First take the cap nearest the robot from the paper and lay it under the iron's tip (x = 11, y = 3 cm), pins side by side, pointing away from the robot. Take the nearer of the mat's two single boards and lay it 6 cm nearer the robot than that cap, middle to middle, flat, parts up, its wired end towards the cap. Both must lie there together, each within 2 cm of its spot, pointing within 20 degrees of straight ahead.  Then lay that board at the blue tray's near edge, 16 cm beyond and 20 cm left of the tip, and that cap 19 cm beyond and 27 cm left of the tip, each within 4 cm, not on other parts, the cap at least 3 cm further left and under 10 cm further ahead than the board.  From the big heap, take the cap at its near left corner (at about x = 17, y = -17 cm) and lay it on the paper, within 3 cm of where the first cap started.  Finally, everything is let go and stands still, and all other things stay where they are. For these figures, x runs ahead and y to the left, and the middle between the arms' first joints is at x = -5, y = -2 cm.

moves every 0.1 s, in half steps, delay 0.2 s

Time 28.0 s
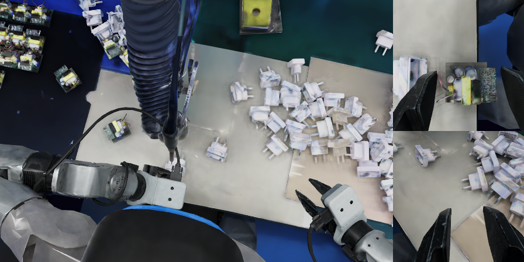C578 R551659256454563563581500558028e574591212 L485677252553584490483499401058e423622259

L484458503496504472500
L491472504498504480500
L502484502499502488500
L506494501501502494500
hold
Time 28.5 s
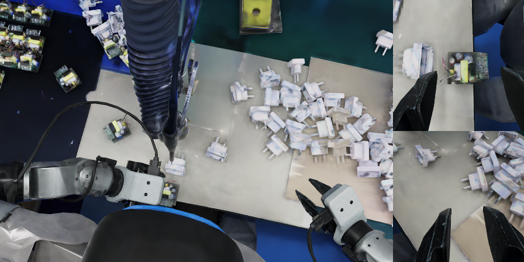C578 R551659256454563563581500558028e574591212 L481671253564576488483499401058e417609251

hold
L496502501
hold
hold
hold
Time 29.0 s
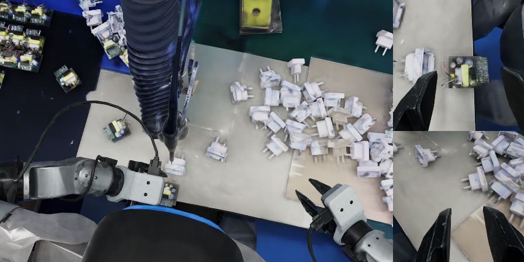C578 R551659256454563563581500558028e574591212 L481671253565575488482499402058e417609251

hold
L504506499
L506510499
L509524496
L513534495
L515540495
L513540495501496504500
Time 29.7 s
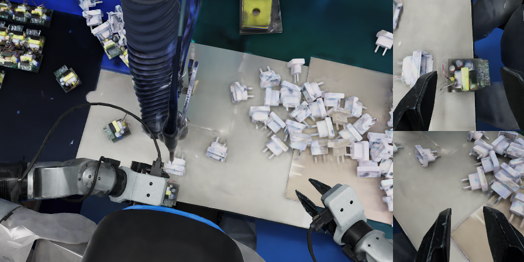C578 R551659256454563563581500558028e574591212 L483673252566574487482499402058e417612252

L507530496
L502516498
L498506498
L500502498498500500492
L500502498498500500492
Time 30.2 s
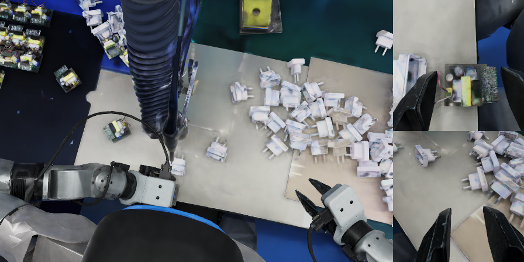C578 R551659256454563563581500558028e574591212 L485679252565575489483500401058e419619253

L500502498500500500484
L502498498500502498484
L502498498500502498484
L502498498500500498492
L500500500500500500492
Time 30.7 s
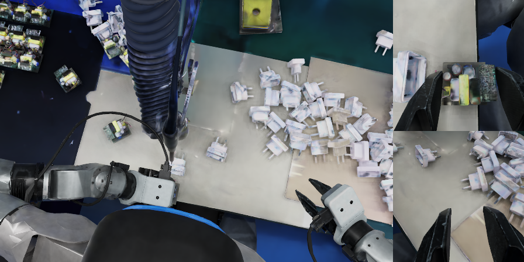C578 R551659256454563563581500558028e574591212 L485679252565575489483499401047e419619253

L496494501500500500492
L492488502
L484472503
L479460505
L488468503
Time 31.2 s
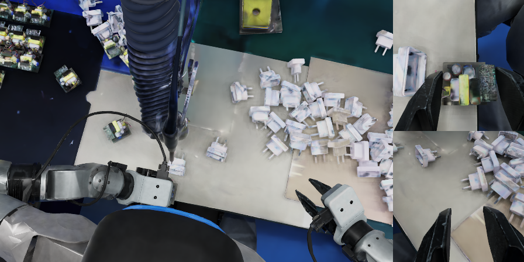C578 R551659256454563563581500558028e574591212 L483678252564576489484500401047e418618252

L502482500
L508492498
L504496499
hold
hold
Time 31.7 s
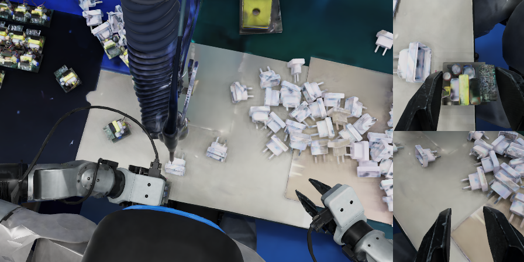C578 R551659256454563563581500558028e574591212 L481674252565575489483500401047e417611251

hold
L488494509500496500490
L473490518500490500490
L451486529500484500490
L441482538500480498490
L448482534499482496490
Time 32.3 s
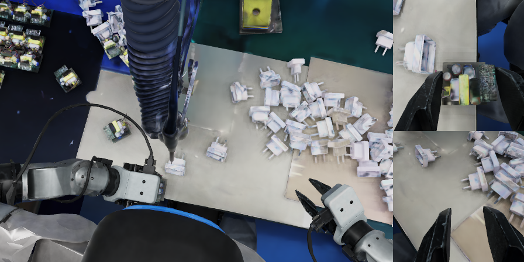C578 R551659256454563563581500558028e574591212 L478673254565575491487500401047e416607249

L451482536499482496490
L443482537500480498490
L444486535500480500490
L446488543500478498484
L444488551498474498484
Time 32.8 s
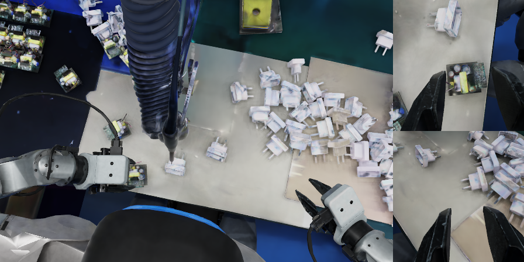C578 R551659256454563563581500558028e574591212 L465669262566575501501500400039e417596245

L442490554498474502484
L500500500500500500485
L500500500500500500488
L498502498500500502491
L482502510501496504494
